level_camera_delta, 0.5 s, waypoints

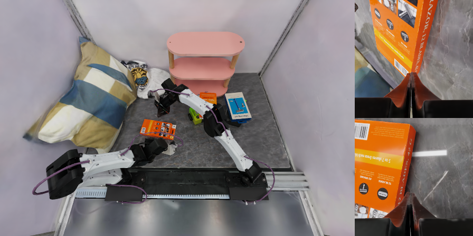R -137 802 482, -76 61 -21, -2 31 95, 0. L -163 793 323, 10 68 73, -2 73 -68, 0. Camera 855, -2 87 50, 100 3 0

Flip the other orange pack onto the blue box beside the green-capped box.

R502526494500500500500 L504532504499500500500
